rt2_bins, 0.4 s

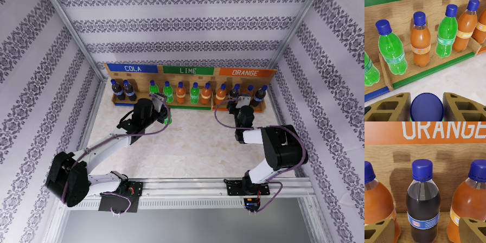R 432 -292 143, 99 -9 -13, -10 -100 0, 59. L 354 94 193, 77 -45 -44, -50 -87 1, 29. Camera -104 1 848, 49 1 -87, 0 -100 -1

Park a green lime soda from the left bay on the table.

0 128 128 129 129 128 128 97 125 126 104 130 131 124 255
